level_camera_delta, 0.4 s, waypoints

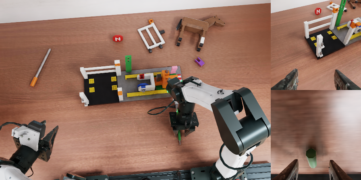R 190 891 132, 0 86 -50, 100 0 0, 35. L -256 692 121, 33 45 83, 93 -1 -37, 40. Camera 910, 1 94 33, 100 -1 0

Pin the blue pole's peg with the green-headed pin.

R497503498501497501488 L500500500
